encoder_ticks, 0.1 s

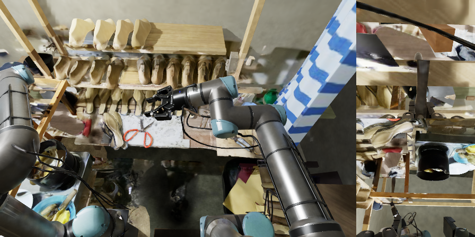R joints 95 -105 113 -110 -24 -76, 363 107 439, 0 92 -39, -100 0 0, 59. L joints 124 -75 83 -119 -104 33, 533 741 318, 43 -1 -90, 3 100 0, 18. Camera -91 -33 1047, 56 4 -83, 4 -100 -1
3132,852,3335,791,1780,1181,59,3459,1199,2988,696,860,2423,18

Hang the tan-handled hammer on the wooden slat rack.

3132,852,3335,791,1780,1181,59,3459,1200,2995,689,861,2422,0
